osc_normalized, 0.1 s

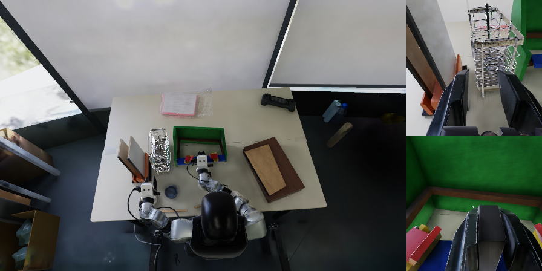R 386 59 117, 98 6 -17, 6 -100 0, 16. L 245 298 157, 98 2 -20, 1 -100 -8, 29. Camera -99 42 1175, 49 0 -87, -3 -100 -2

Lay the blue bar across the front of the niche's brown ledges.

[0.013, 0.000, -0.005, 0.000, 0.000, 0.000, 1.00, 0.001, 0.003, 0.000, 0.000, 0.000, 0.000, 0.28]
